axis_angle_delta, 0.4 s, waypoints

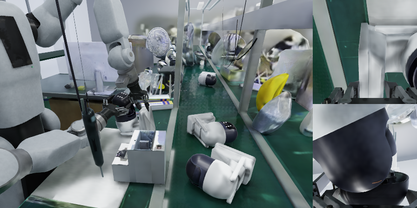R 296 320 190, 24 96 17, -95 19 25, 96. L 410 302 144, 22 33 -92, -97 14 -18, 37. Camera 610 -473 517, -16 91 -39, 98 18 0

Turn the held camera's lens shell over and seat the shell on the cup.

right position: 0.1 -0.6 -0.4; rotation: 0.75 0.06 -0.66 0.5; gripper: 5.5
left position: 0.0 0.0 0.0; rotation: -0.26 0.22 -0.94 0.1; gripper: 0.0
